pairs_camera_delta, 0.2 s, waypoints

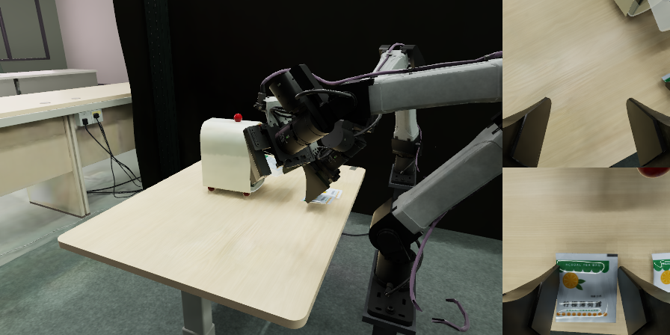R 166 70 908, -63 61 48, 44 -22 87, 64. L 40 9 723, -49 32 81, 80 -21 56, 86. Camera 419, 0 -94 -34

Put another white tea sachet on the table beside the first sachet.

R: position x=+10 y=+13 z=+27 rotation rx=+6.7 ry=+0.9 rz=-1.2 grip=-5 | L: position x=-4 y=-1 z=-9 rotation rx=-0.1 ry=-2.6 rz=-1.5 grip=+1
